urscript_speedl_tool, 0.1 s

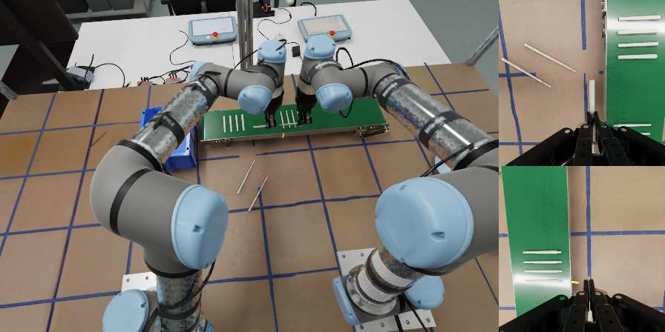R 175 749 574, 0 100 0, 10 0 -99, 3. L 56 749 562, -1 100 0, -10 0 100, 6. Camera 946, -2 89 46, 100 2 0

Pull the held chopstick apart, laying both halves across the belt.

speedl(in_tool([0.022, -0.043, 0.024, 0.01, 0.00, -0.50]), a=5) # right
rq_move(255) # right
speedl(in_tool([0.019, 0.028, 0.027, 0.00, 0.00, 0.50]), a=5) # left
rq_move(255) # left
